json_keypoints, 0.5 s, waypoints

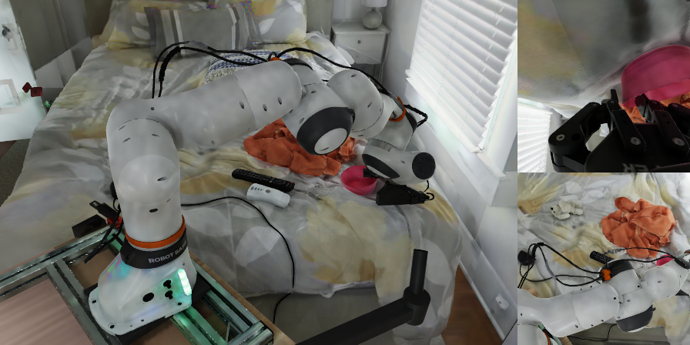R 799 4 39, 46 65 -60, -80 60 3, 32. Camera -284 -615 825, 56 62 -55, 74 -67 0
{"arm": {"points": [743.2, -74.0, 111.4, 819.6, -11.8, 38.1, 778.2, 19.4, 39.8]}}

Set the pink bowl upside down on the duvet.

{"arm": {"points": [745.9, -72.8, 110.2, 822.3, -11.7, 35.9, 780.9, 20.0, 37.8]}}
